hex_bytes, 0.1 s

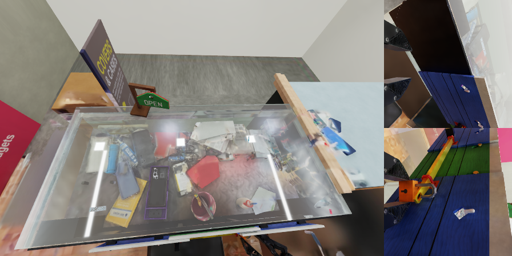R 237 605 -84, -74 27 62, 64 0 77, 34. L -291 542 -176, 42 57 70, 86 0 -51, 43. Camera 656, 6 86 50, 100 -7 0

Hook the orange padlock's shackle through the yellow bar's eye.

7F67EF815800800800D2F80080080080080080091A
